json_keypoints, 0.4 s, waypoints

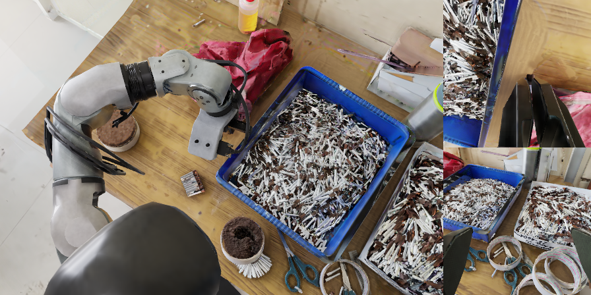R 176 -261 218, 85 45 -26, 46 -89 -1, 82. L 301 154 94, 11 -12 -99, -37 92 -15, 4. Camera 102 -44 756, 23 26 -94, 71 -70 -2
{"right": {"points": [73.5, -315.2, 249.0, 152.3, -216.1, 217.9, 199.6, -306.3, 217.3]}, "left": {"points": [288.0, 167.8, 212.2, 296.5, 164.3, 92.0, 305.2, 142.7, 95.5]}}

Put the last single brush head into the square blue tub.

{"right": {"points": [73.5, -315.1, 249.1, 152.3, -216.1, 217.9, 199.6, -306.3, 217.4]}, "left": {"points": [258.2, 66.0, 197.2, 277.1, 75.8, 78.6, 278.5, 55.9, 78.9]}}
